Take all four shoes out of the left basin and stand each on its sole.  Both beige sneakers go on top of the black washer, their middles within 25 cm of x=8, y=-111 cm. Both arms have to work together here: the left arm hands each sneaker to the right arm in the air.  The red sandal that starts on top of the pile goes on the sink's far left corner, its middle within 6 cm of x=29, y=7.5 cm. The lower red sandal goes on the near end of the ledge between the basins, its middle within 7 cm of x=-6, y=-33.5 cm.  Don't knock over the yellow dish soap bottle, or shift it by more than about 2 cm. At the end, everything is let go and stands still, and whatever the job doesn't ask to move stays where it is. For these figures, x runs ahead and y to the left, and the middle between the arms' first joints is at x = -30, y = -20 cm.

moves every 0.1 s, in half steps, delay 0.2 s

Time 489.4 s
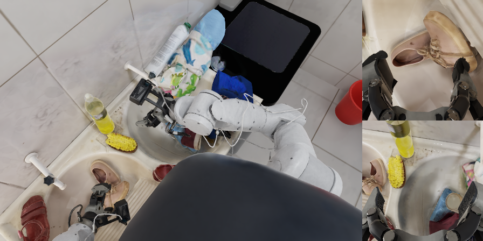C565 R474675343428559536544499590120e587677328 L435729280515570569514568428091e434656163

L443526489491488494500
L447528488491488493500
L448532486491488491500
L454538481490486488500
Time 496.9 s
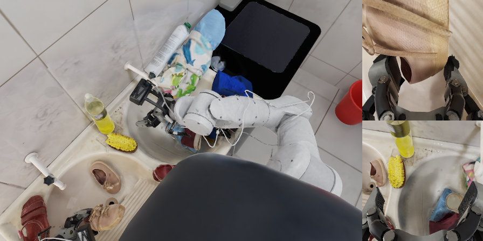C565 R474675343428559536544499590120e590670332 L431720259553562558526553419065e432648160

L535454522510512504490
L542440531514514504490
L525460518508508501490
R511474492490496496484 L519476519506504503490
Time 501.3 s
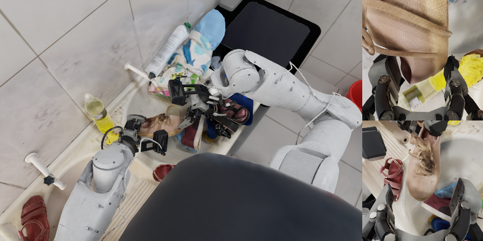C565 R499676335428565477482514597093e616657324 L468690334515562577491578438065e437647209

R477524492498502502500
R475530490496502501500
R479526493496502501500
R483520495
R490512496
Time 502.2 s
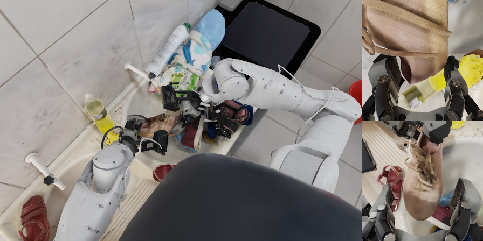C565 R492682333426563476483517597093e614655326 L468690334515562577491578438065e437647209

R490512496
R491510494498500502500
R495506495498500500460
R498504500500500500460
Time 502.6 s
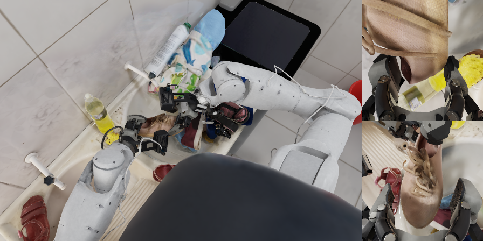C565 R491684332425562476484518597093e614654327 L468690334515562577491578438065e437647209

R500500500500500500460
R500500500500500500460
R500502500500500500460
R500502500500500500460
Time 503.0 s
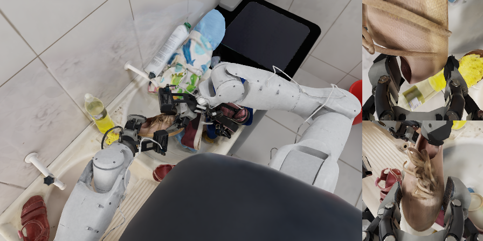C565 R490684332425562476484518597067e614653327 L468690334515562577491578438065e437647209

hold
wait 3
L500498498502500500522
L499496496502500500522
R522490499 L496482477500500500518
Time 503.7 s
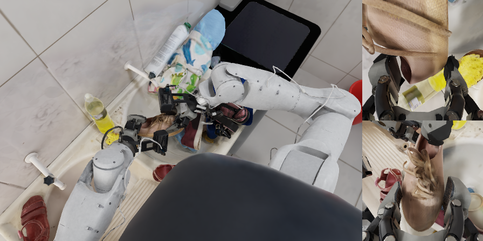C565 R490685332425562476484518597067e614655326 L469690334515562577491578439075e436647208

R543476499 L488470460
R548472506500504502490 L485472451500494498500
R548476516502506500490 L484484449501490494500
R544486527504510501490 L487516453501480484500e490520450
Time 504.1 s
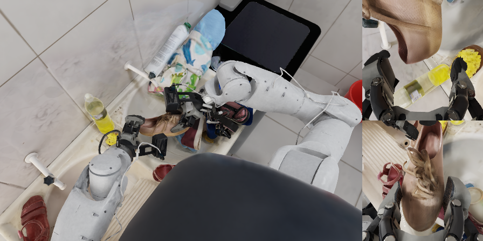C565 R499682333426563477485518597067e617660320 L467685326514562577494579438085e434648202

R541490535504512501490 L486540461499472478500e499536455
R542494539504512501490 L490556462498472477500
R540492541506512501490 L490556464500472476500
R542496541504514499490 L489554466500472474500
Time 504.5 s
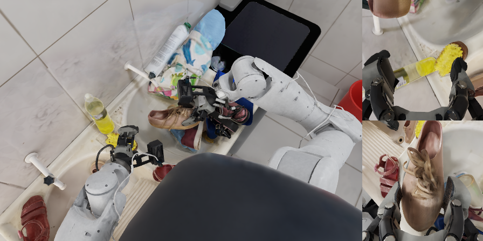C565 R506680339424563484492515598067e620665314 L464691319509560580514578439085e434653194

R542496541504514499490 L487556466500470476500
R542494541504514499490e520492477 L489556466500470476500
R542494541504514501490e522486479 L491558464498472475500
R542496541504514499490 L488556464498470475500
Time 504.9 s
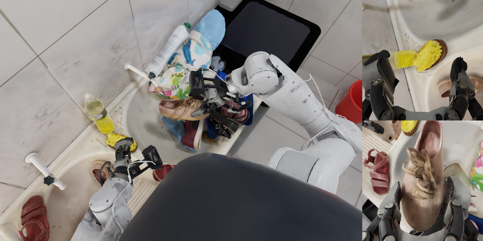C565 R515680348424565493502512599067e622667308 L462701313502558582540574446085e437662186

R542498541504514499490 L487554466500470474500
R542496541506512499490 L487554466500472474500
R544496543506514499490e517488482 L483554467498470475500
R544494543504514499490e519484483 L481550469498470473500
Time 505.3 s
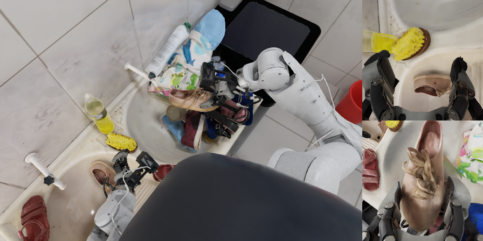C565 R523679356424565502511509599067e625666304 L459711307496557582564565458085e441669180

R544496541504514499490 L480548471500472474500
R542496541504514499490 L474546474500472474500
R542496539504512499490 L474544476500472474500
R542496541506512501490 L469540479502470474500
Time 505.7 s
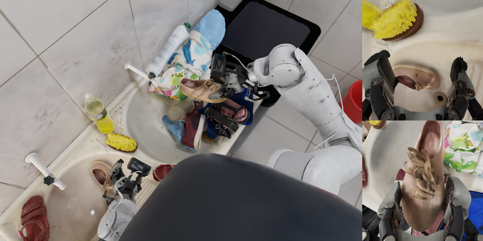C565 R532679364426566512521505598067e627665301 L455720302491558581582550473085e445674174

R544496541506514501490 L467540481502472474500
R542492541504514501490e509490491 L462534484502472472500
R542492541504514499490e509488495 L460530486504472472500
R542496541505512497490 L457524491506474473500
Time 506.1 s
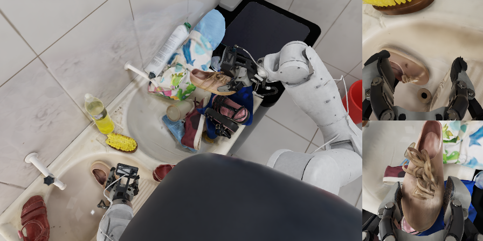C565 R542678374428566522531502595067e628665299 L448727299485559580595530495085e450678171

R542494541506512499490 L454522495504474472500
R544494541506514499490 L450516498506474473500
R542492541506514501490 L449514500508474473500
R540490541506512501490 L445516499506474473500
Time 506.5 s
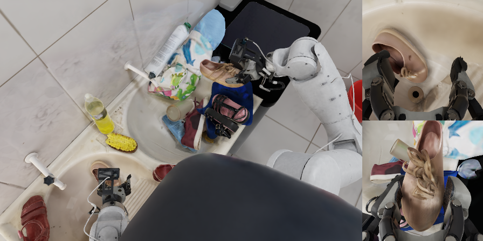C565 R550678381431566530538498592067e628665298 L440730298483558580599512512085e453681170

R542492543504514501490 L447514502506474473500
R542492543504514501490 L447512502506474473500e522518514
R540490543506512501490 L447514500507474471500
R540490541506514501490 L468512497505484483500
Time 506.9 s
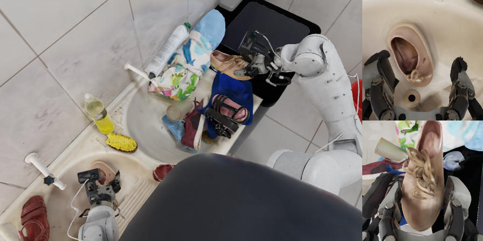C565 R559678389435566538547496588067e628665298 L430732299480557580595491530085e455683171

R540492541506514501490 L488506496
R540496541506514501490 L502504498
R542498539506516501490 L500504498
R542500539506518503490 L500504498
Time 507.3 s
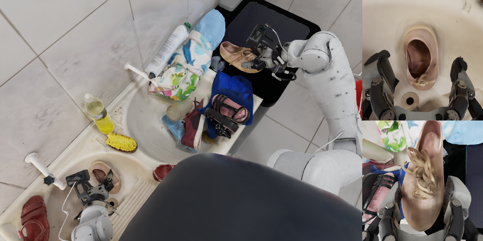C565 R567678397439565546555492583067e627666298 L426733299479556580592483536085e458685173

R543502537505518505490e486522500 L500504498
R543506537505518505490e484524501 L500504498
R541510535503518505490
R541512535503520505490
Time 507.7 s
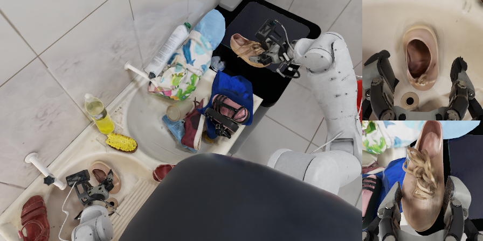C565 R577679405445562556566490575067e626669298 L426733299479557580592483536085e458685173

R541514533503520505490
R542516531503520507490
R542518531505522507490e483524495
R542522529505522507490e481526495
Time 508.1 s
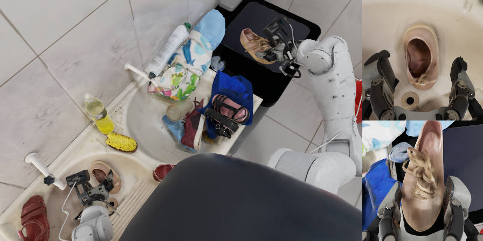C565 R587683413454559566578490562067e623673297 L426733299479557580592483536085e458685173

R538522528505522509490
R538522528503522509490
R538526526503522509490
R540526527505524509490
